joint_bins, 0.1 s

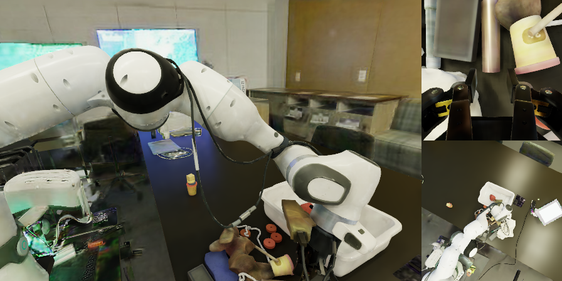R joints 4 71 -28 -67 30 110 5, 625 -154 42, -32 10 -94, 53 85 -9, 39. Camera 290 -446 557, 35 88 -31, 92 -38 -6

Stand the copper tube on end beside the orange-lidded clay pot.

127 130 128 131 128 127 129 96
